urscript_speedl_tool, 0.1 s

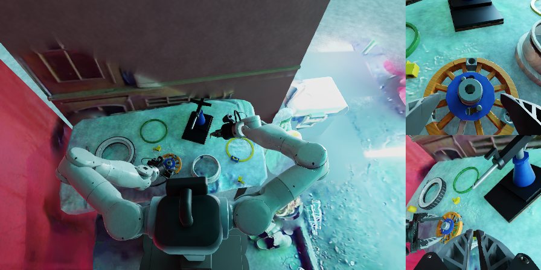R 54 1091 632, -71 66 25, 67 51 54, 7. L -196 1259 534, 36 74 57, 84 1 -54, 77. Camera 1320, 0 86 50, 100 0 0

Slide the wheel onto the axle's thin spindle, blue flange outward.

speedl(in_tool([0.000, 0.000, 0.000, 0.00, 0.00, 0.00]), a=5) # right
rq_move(255) # right
speedl(in_tool([0.001, 0.006, 0.016, 0.00, 0.00, 0.00]), a=5) # left
rq_move(13) # left
